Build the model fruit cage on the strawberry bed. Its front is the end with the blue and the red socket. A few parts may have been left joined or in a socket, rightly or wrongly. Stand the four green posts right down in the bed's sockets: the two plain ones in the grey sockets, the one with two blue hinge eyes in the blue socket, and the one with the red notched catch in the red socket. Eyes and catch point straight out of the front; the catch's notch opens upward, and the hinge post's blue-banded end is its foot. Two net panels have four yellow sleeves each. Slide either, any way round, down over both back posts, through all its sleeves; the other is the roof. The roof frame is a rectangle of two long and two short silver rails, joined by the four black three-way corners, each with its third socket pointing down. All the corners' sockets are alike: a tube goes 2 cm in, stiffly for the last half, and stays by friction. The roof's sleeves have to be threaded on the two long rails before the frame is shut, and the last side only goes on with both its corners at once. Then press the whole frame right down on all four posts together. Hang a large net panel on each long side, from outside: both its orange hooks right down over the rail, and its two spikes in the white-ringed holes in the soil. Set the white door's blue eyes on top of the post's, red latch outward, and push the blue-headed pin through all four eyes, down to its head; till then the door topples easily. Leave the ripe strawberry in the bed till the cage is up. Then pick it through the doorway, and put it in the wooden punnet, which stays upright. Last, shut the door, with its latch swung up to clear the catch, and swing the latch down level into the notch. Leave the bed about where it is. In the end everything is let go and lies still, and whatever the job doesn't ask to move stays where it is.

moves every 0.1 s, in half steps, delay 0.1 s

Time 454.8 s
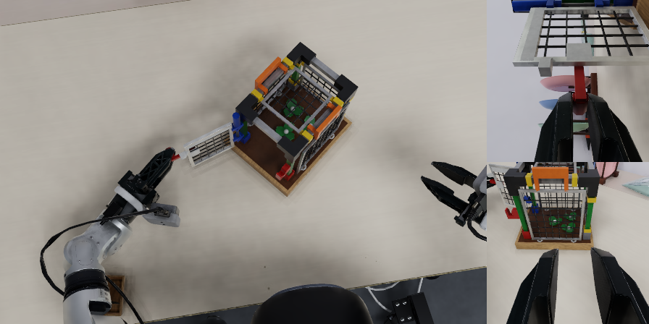C573 R565691300428529564566499575025e590691229 L467712316562499579502600500011e445696240

L510500475502508502500
L522500458502514502500
L529500449500516502500
L537498447500518502500
L541494450500518500500
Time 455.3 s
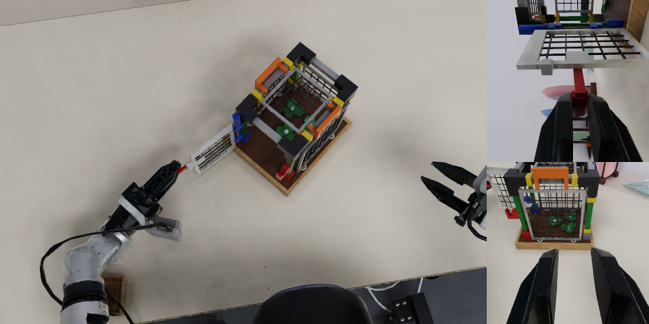C573 R565691300428529564566499575025e590691229 L471712309567499574501600501011e444696235

L544494456502518500500
L548496458502518500500
L554496463500520502500
L558498463500520502500
L563500468498520500500
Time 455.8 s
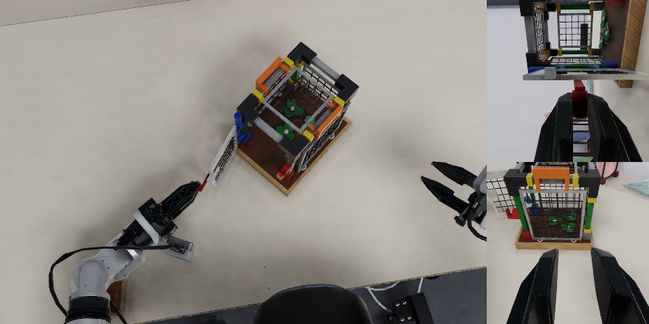C573 R565691300428529564566499575025e590691229 L480712300575499566501600501011e443697230

L565500470496520500500
L566492478474520496500
L564486482453520491500
L563478490440520480500
L561474496437518470500
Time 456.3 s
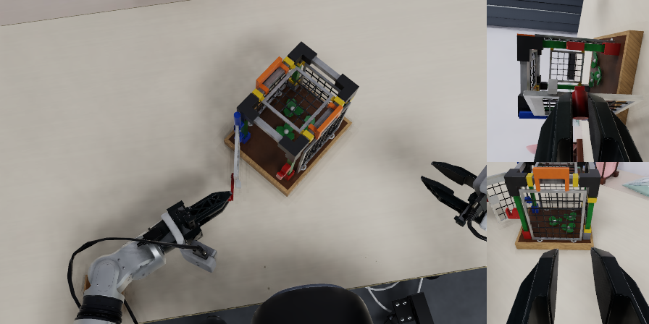C573 R565691300428529564566499575025e590691229 L493710296584507554502599484011e444698230

L556476505438514456500
L551478511443510448500
L543482512455506447500
L533486513466504453508
L525490510480502462500
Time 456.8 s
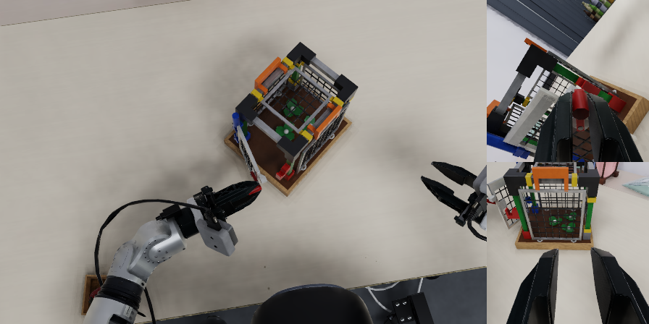C573 R565691300428529564566499575025e590691229 L504706299589500545528579446011e447699237

L519492508489502469500
L512496503496502482500
L506498501499502490500
L502498498
L504498498
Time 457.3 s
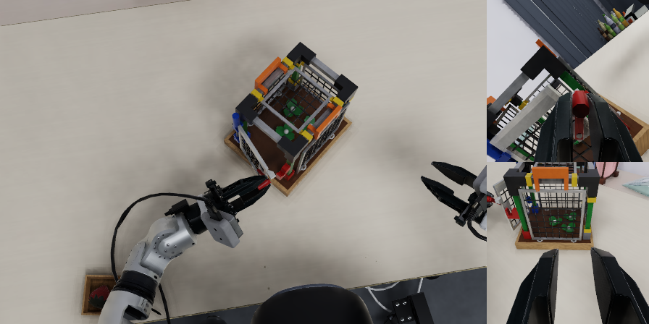C573 R565691300428529564566499575025e590691229 L506705301588488545540570441011e451702239

L504498498
L504498498
L502498496
L502498496
L502498498
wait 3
L502500498500500500514
L502498498500500500506
hold
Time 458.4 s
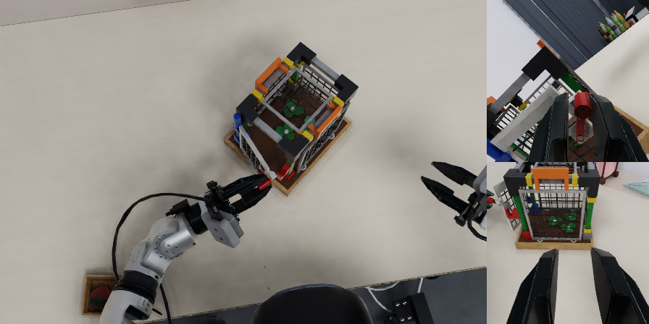C573 R565691300428529564566499575025e590691229 L507704300588487545541569441020e452702239

hold
L498504502
L498504500
hold
L492502497498500502500
L487500493496502502500
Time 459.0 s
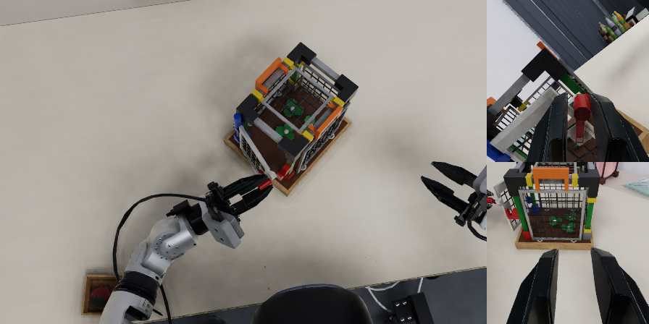C573 R565691300428529564566499575025e590691229 L507705300588487545541569440018e451702239

L491496493
L496494496
hold
hold
hold
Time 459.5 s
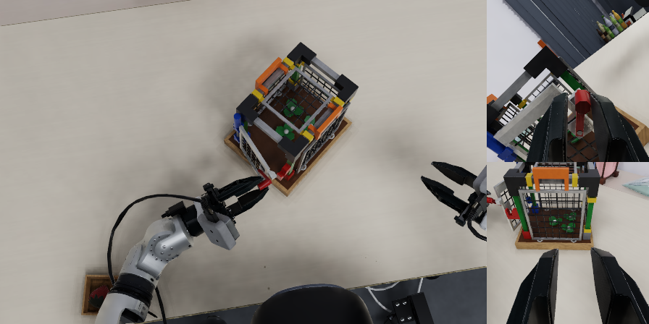C573 R565691300428529564566499575025e590691229 L505705299589488545540568439018e450701238

L502502498500500502495
L502504498501500506495
L502504500501500506494
L502504500502500504495
L508500505500490502495
L515498509498482500495
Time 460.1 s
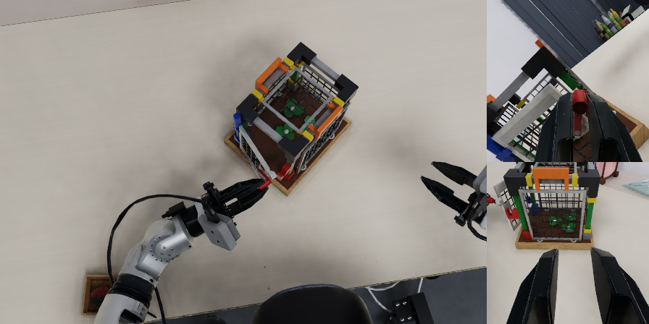C573 R565691300428529564566499575025e590691229 L506705299588490545539569439011e450701238

L523496514498474500495
L524496518500470502507
L521498516502472502500
L517498516504476502500
L513498513504480502500
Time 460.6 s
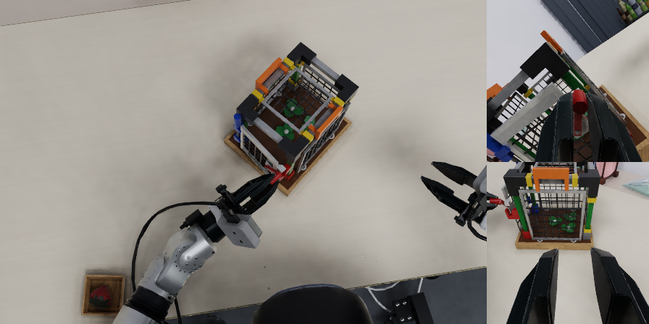C573 R565691300428529564566499575025e590691229 L510705302578490561551567446011e453705233

L513498511502482504500
L509500507502490504500
L504500504502494502500
L504504498513498513500
L507508495524498526500
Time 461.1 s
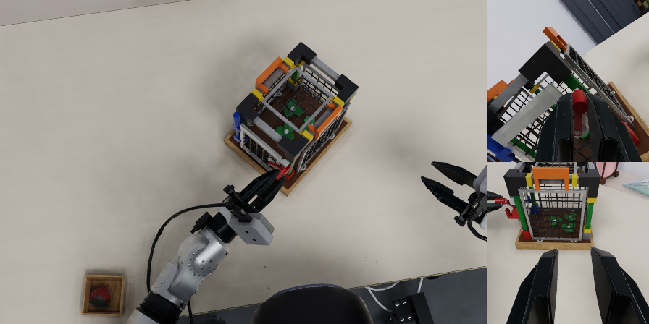C573 R565691300428529564566499575025e590691229 L512705303573490568555568451011e456706232

L509512493531498535500
L509514495533500537500
L508514497535500537500
L508516497535500537500
L506516497533498537500
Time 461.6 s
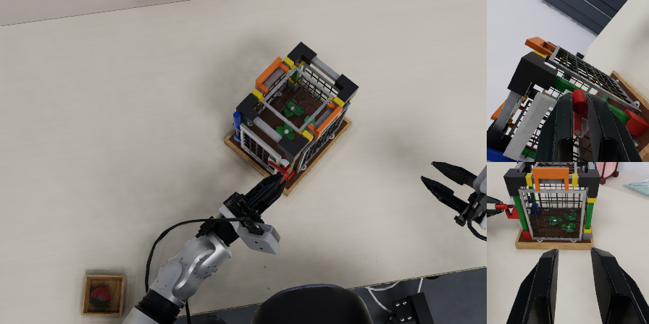C573 R565691300428529564566499575025e590691229 L513707302575494566534589470011e454706233

L506516497533498537500
L504514498535498537500
L504514498535498537500
L504514500535500535500
L502514500535500535500
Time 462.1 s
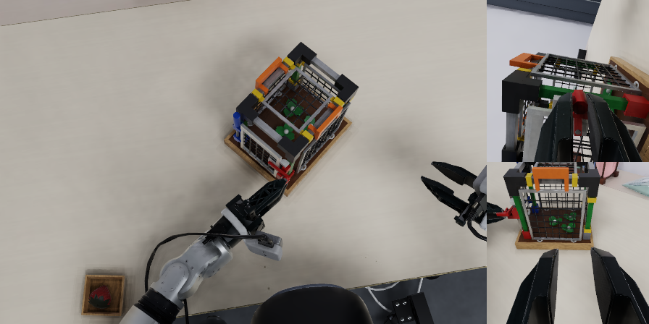C573 R565691300428529564566499575025e590691229 L514710301575498566512599490011e454705234

L502510500524500524500
L502504502513498513500
L502500502506498505500
hold
hold
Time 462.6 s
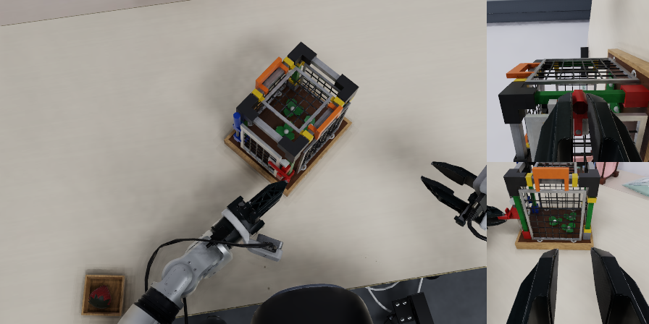C573 R565691300428529564566499575025e590691229 L514711301576499565499600502011e453705234

hold
hold
hold
hold
R500500500500500500540 L500500500500500500518
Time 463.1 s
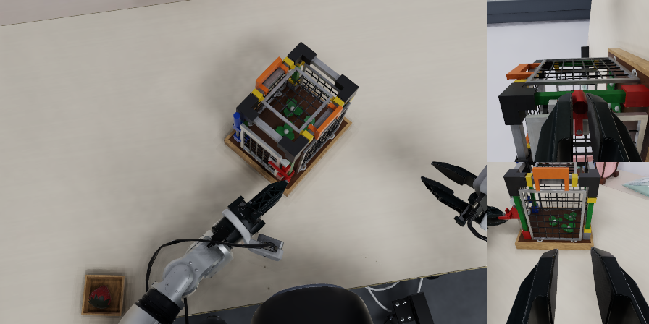C573 R565691300428529564566499575025e590691229 L514711301575499566499600503011e453705234

R500500500500500500540 L498500500500500500518
R500500500500500500540 L500500496500502500511
R500500500500500500525 L498500496
R500500500500500500512 L487500487
L476498478
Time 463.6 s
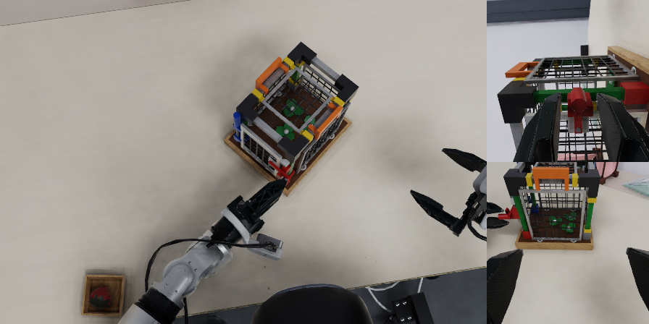C573 R565691300428529564566499575081e590691229 L514712301575500566498600503028e453704233

L465496471
L463490470
L447482465
L435472464499500494500
L437468468
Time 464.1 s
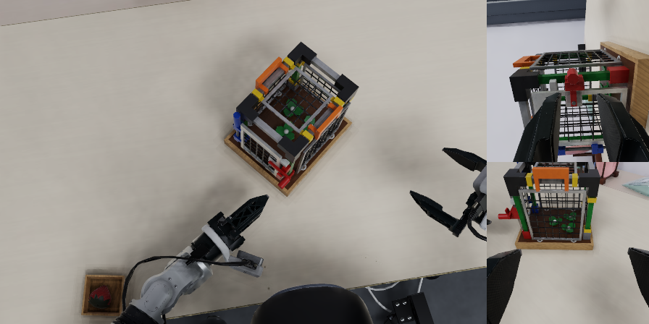C573 R565691300428529564566499575082e590691229 L503712293575502566495600502028e446700226

L450468475503502494500
L471478487
L486486497
L494492499
L494496499
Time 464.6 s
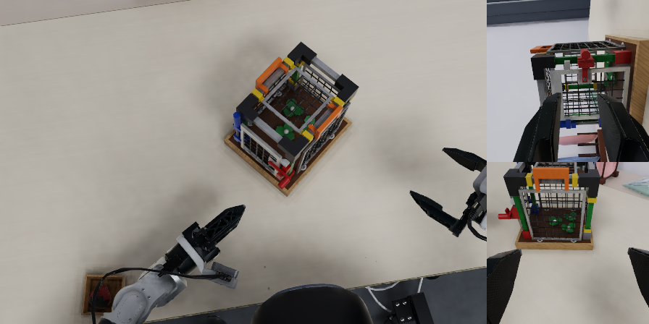C573 R565691300428529564566499575082e590691229 L497708290576500565497600504028e441695222

L494498499
L496498502
L496498502
hold
hold
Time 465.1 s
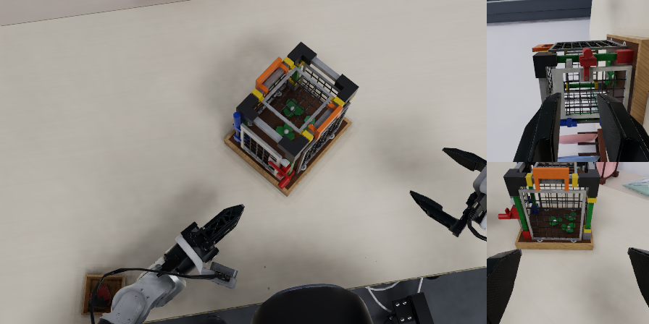C573 R565691300428529564566499575082e590691229 L496708290576499565498600504028e441694222

hold
hold
hold
hold
hold
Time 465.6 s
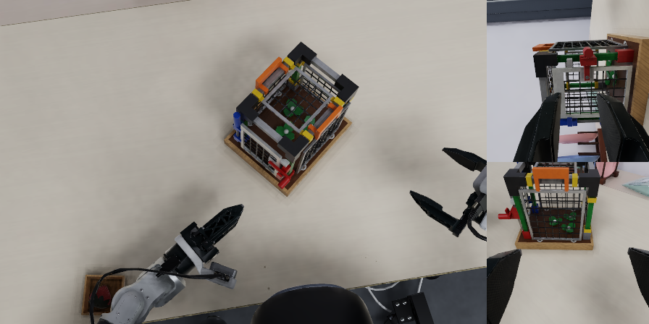C573 R565691300428529564566499575082e590691229 L496707290576499565498600503028e441694222

hold
hold
hold
hold
hold
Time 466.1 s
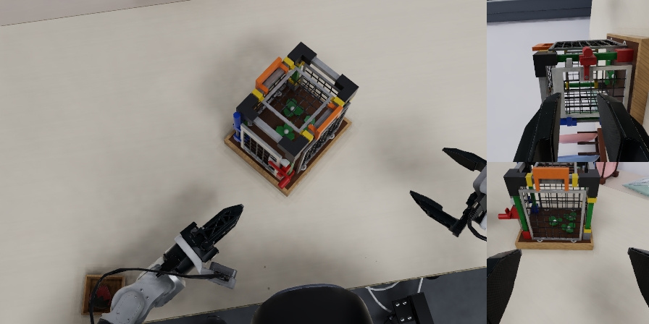C573 R565691300428529564566499575082e590691229 L496708290576499565498600503028e441694222

hold
hold
hold
hold
hold
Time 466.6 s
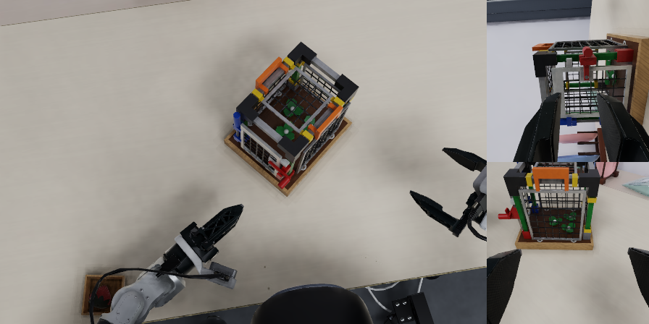C573 R565691300428529564566499575082e590691229 L496708290576499565498600503028e441694222

done
